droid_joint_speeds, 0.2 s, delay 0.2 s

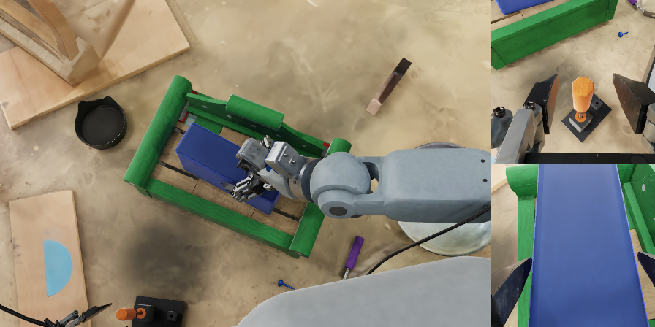R joints -20 45 -60 112 64 -26 26, 384 26 228, 43 51 -75, 76 -65 0, 93. L joints 141 -46 -66 -113 -18 -18 51, 132 290 277, 35 -68 -64, -89 -45 0, 49. Camera 109 56 1221, 26 -5 -96, -20 -98 0

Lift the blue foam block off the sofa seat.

[0.00, 0.01, 0.00, 0.00, 0.00, 0.00, 0.01, 0.40, 0.00, 0.00, 0.00, 0.00, 0.00, 0.00, 0.00, 0.53]
